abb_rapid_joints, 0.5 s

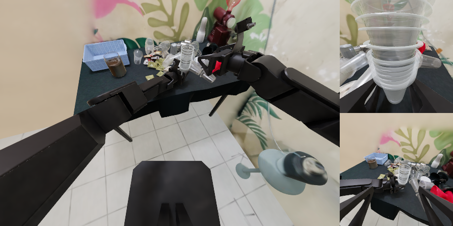R joints -45 48 54 -117 -60 -20 25, 602 -128 239, 79 57 -21, 59 -81 0, 99. L joints 52 -4 -66 39 46 -10 15, 766 -69 51, 72 -69 -5, -70 -72 -1, 53. Torso joints 133. Base. Camera 219 26 454, 51 -1 -86, 0 -100 1
T_ROB_R: MoveAbsJ [-45.2,48.5,54.1,-117.1,-59.9,-20.4,24.9], vmax, fine, tool0;
T_ROB_R: g_MoveTo 99.0;
T_ROB_L: MoveAbsJ [51.7,-3.6,-65.6,38.7,45.9,-10.3,15.0], vmax, fine, tool0;
T_ROB_L: g_MoveTo 52.6;
Set_torso [132.5];
Set_base [0.0,0.0,0.0];

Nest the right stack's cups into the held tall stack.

T_ROB_R: g_MoveTo 99.4;
T_ROB_L: MoveAbsJ [51.9,-3.4,-66.3,38.1,45.4,-10.0,14.5], vmax, fine, tool0;
T_ROB_L: g_MoveTo 87.8;
